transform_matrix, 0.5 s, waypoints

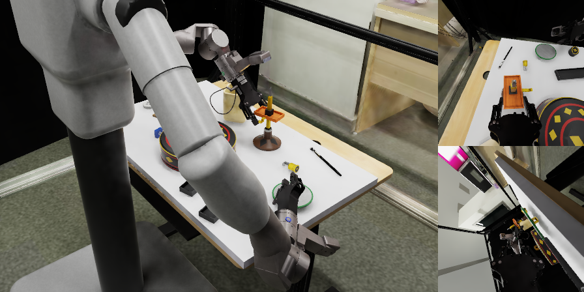R 332 -329 87, 74 67 3, -39 46 -80, 21. L 488 -52 86, 15 -68 -72, -98 -21 0, 56. Camera -359 -932 783, 51 66 -55, 79 -61 0
right matrix: 0.548 -0.386 0.742 0.332 -0.582 0.461 0.669 -0.329 -0.601 -0.799 0.028 0.087; gripper: 0.021
left matrix: 0.156 -0.977 0.147 0.488 -0.698 -0.214 -0.683 -0.052 0.699 0.004 -0.715 0.086; gripper: 0.056

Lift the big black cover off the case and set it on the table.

right matrix: 0.548 -0.387 0.742 0.332 -0.582 0.461 0.670 -0.329 -0.601 -0.799 0.027 0.087; gripper: 0.022
left matrix: 0.160 -0.976 0.150 0.483 -0.699 -0.219 -0.681 -0.023 0.697 0.005 -0.717 0.116
